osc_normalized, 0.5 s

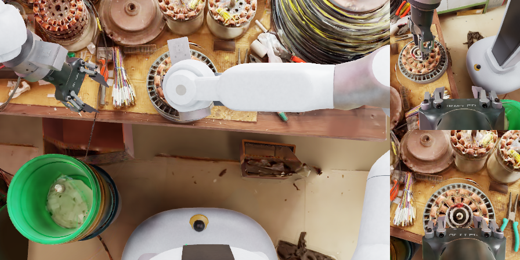R 471 42 510, 34 6 -94, 17 -99 0, 55. L 400 215 606, -15 -44 -89, -95 32 0, 59. Camera 142 16 1583, 19 0 -98, -2 -100 0

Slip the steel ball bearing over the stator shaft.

[0.002, -0.004, -0.025, 0.000, 0.000, 0.000, 0.71, 0.000, 0.000, 0.000, 0.000, 0.000, 0.000, -0.17]
